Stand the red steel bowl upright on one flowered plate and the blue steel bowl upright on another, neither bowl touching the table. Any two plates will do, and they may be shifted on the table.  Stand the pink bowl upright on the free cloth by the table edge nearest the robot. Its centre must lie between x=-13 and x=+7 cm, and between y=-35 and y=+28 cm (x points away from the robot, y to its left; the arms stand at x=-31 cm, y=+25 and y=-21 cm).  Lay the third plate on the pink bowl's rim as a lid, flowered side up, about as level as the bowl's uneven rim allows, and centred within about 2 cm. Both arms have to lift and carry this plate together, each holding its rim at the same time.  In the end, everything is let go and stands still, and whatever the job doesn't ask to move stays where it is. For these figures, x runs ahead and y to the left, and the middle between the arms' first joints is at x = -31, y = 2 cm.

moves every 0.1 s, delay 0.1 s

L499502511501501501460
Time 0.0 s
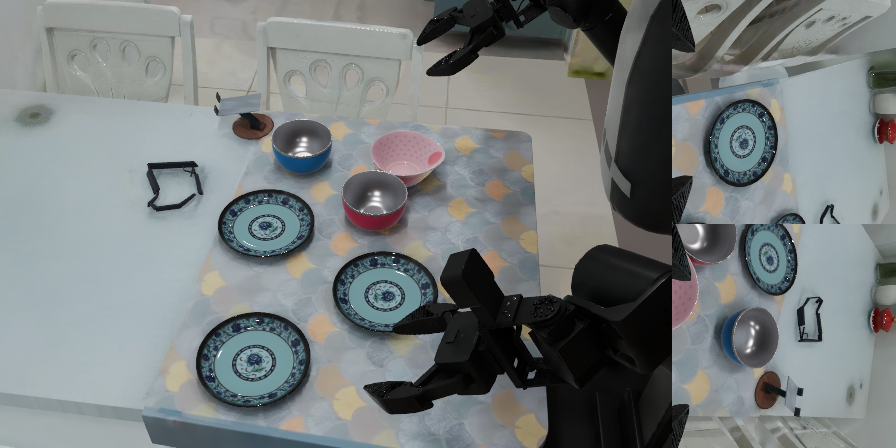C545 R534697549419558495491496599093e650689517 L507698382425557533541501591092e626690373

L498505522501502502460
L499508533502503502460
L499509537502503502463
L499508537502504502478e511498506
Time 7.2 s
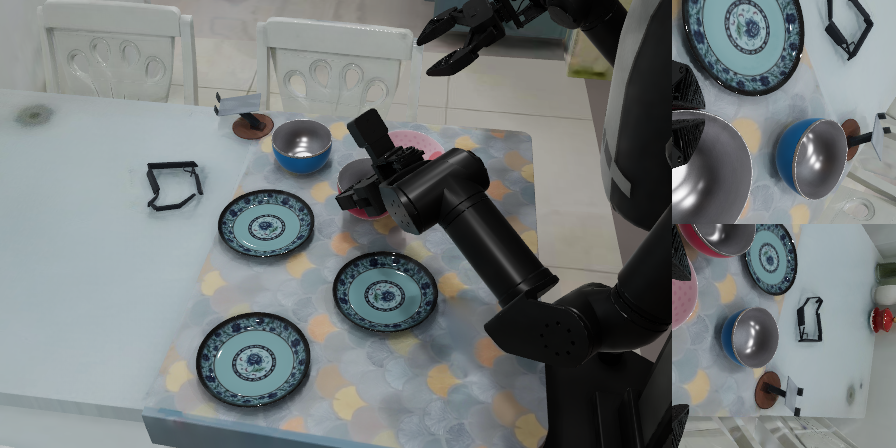C545 R534697549419558495491496599093e650689517 L499731494455565561575491565006e574687389

hold
L495499492
L490499483
L483498473
L481497469
L481497471
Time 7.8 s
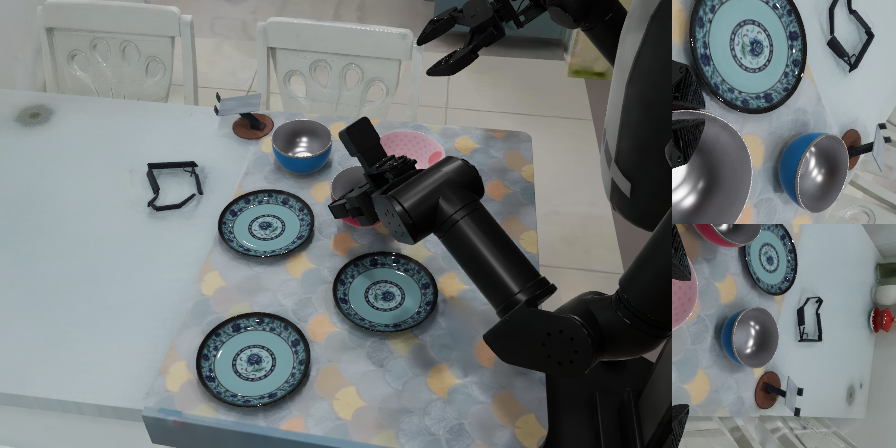C545 R534697549419558495491496599093e650689517 L494730485455565561576491565006e573686383

L481497471
L482496470
L481496470
L481496470
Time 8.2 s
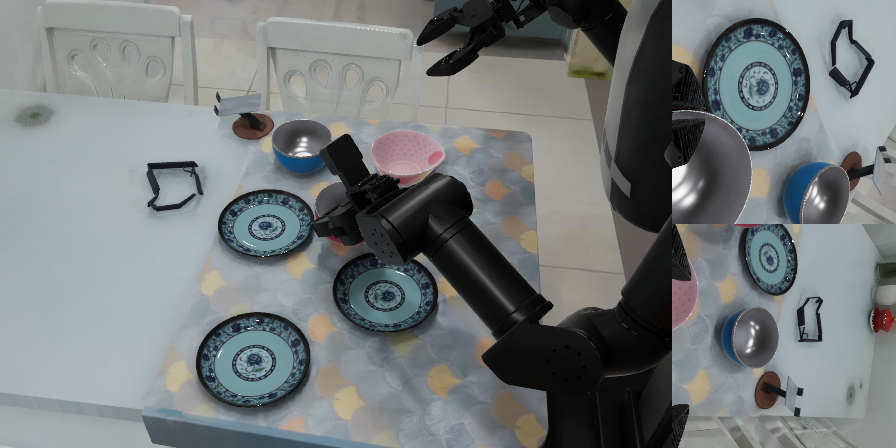C545 R534697549419558495491496599093e650689517 L488729475455565561576491565006e571683376

L481497469
L480499468
L480499468
L481499468
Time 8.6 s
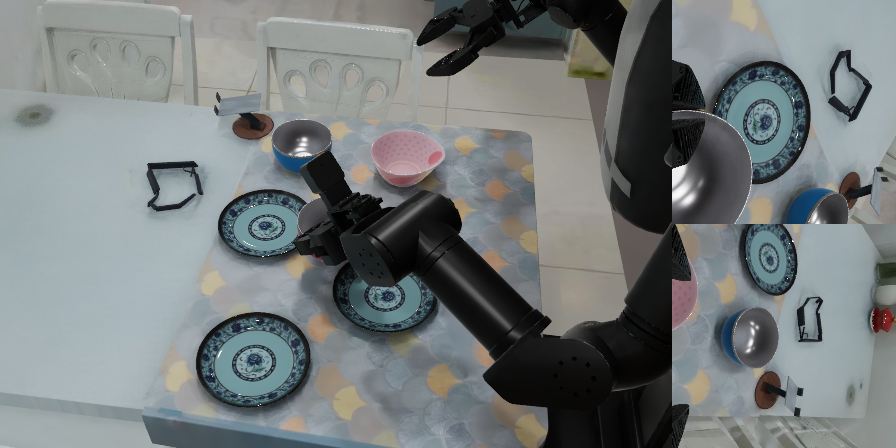C545 R534697549419558495491496599093e650689517 L481728464455565561576491565006e569680369

L481499469
L481500469
L480500468
L480501467
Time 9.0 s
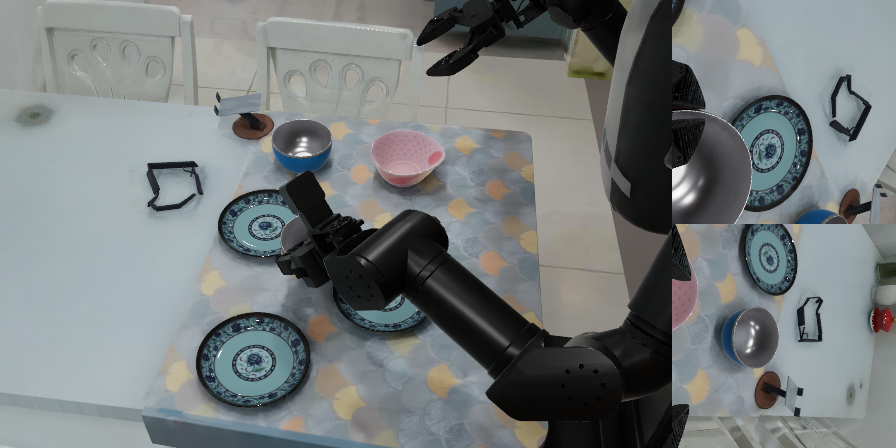C545 R534697549419558495491496599093e650689517 L475727452455565562576491564006e567676362

L480502467
L480503467e499494493
L481503468e499495494
L482502469
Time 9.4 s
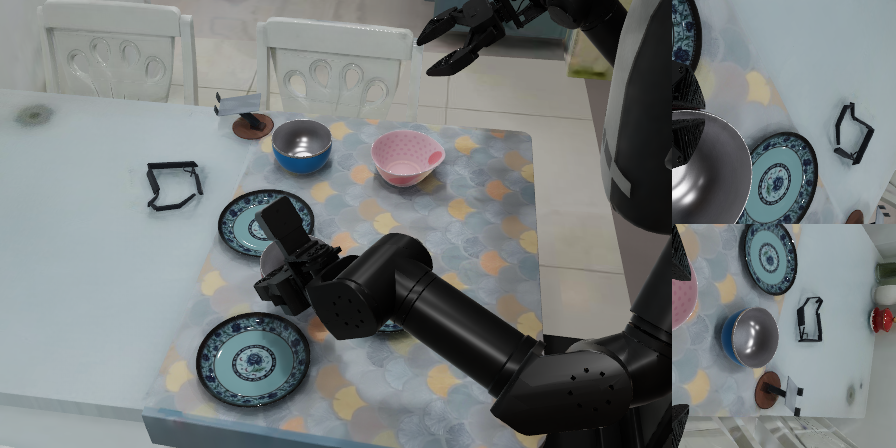C545 R534697549419558495491496599093e650689517 L466728439455565561576491565006e566672358

L481503467
L481503467
L482504468
L482506469
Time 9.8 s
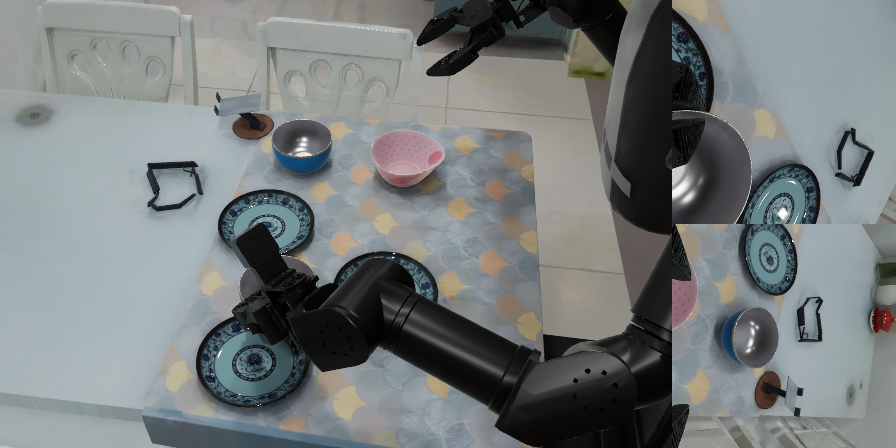C545 R534697549419558495491496599093e650689517 L460728428455565562576491565006e564669355

L482506469
L485510473
L488514478
L491515482
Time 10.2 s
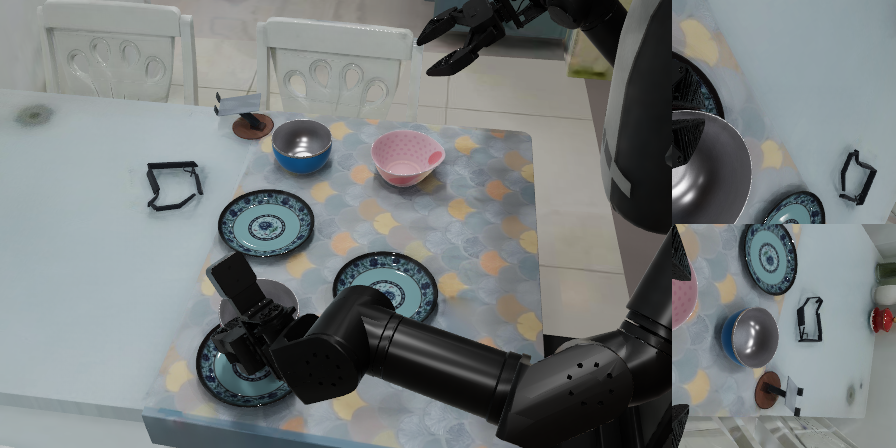C545 R534697549419558495491496599093e650689517 L453730417454565561576491565006e562667355

L493512487
L495508492
L498510496
L500511500
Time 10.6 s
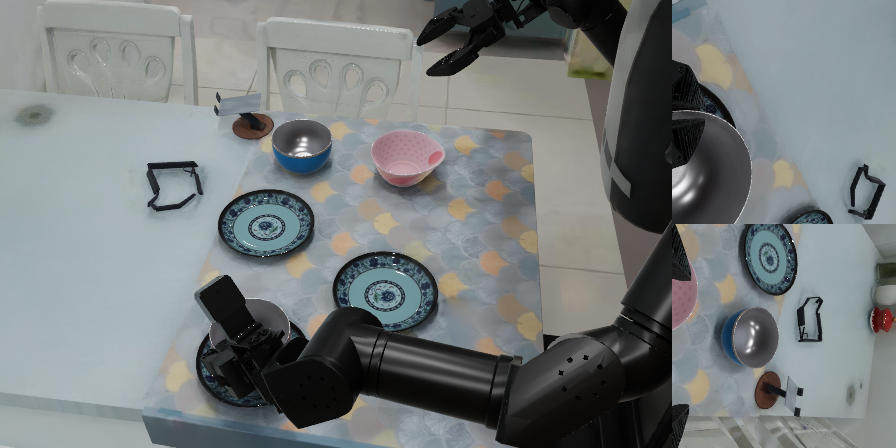C545 R534697549419558495491496599093e650689517 L450734412454565561575492565006e560666356

L502510501
L502509501
L501509501
L502510501
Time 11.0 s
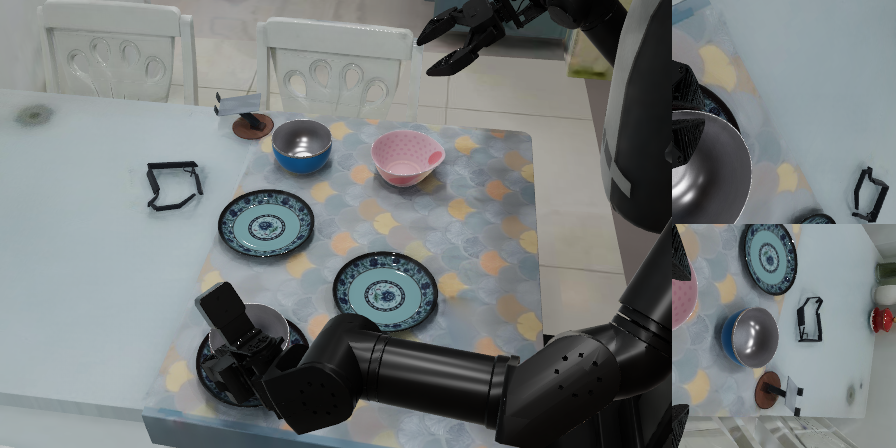C545 R534697549419558495491496599093e650689517 L450737412454565561575492565006e560667358

L502509501
L501506501
L502504501e502505504
L501502501
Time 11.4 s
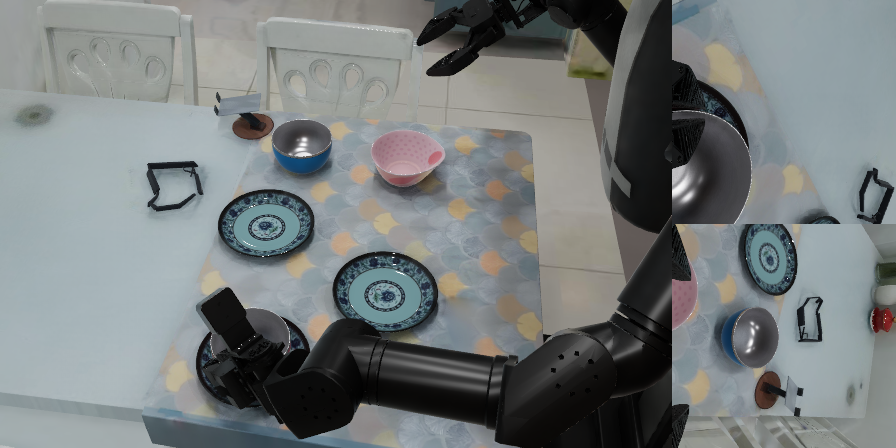C545 R534697549419558495491496599093e650689517 L450739412454565561575492565006e560668359

L502502502
L502502502
L502503501
L502502501
L501502501
L501502501
L502503501
L502503500
L501503500
L501502500
L502502501
L502502501
L501502501
